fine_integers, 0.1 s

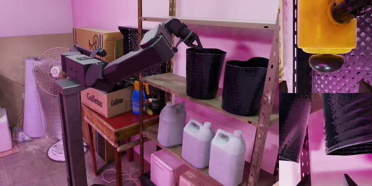R 420 -433 665, 67 -40 -62, 56 83 7, 32. L 540 304 314, 86 -30 -42, 32 95 -1, 70. Camera -502 -1208 848, 55 76 -34, 81 -59 0
41952,-43287,66464,6953,21449,-2419,3181,54002,30401,31358,3257,19787,-2168,7010

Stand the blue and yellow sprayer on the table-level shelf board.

38178,-41325,66666,5458,21052,-1877,3616,57100,29927,29715,3107,19897,-2163,6940
